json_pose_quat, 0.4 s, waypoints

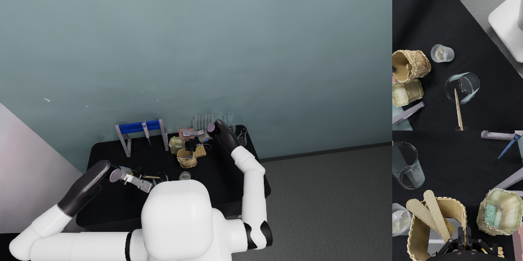R 563 -7 169, 1 69 -73, 99 8 9, 3. L 346 231 270, 30 -32 -90, -78 47 -42, 4. Camera -111 -24 1213, 62 -4 -79, -8 -100 -1
{"right": {"position": [0.563, -0.007, 0.169], "rotation": [0.243, -0.619, -0.692, -0.280], "gripper": 0.003}, "left": {"position": [0.346, 0.231, 0.270], "rotation": [0.055, -0.469, 0.854, -0.216], "gripper": 0.004}}

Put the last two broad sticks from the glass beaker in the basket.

{"right": {"position": [0.562, -0.007, 0.168], "gripper": 0.000}, "left": {"position": [0.434, 0.120, 0.334], "rotation": [0.089, -0.488, 0.851, -0.172], "gripper": 0.000}}
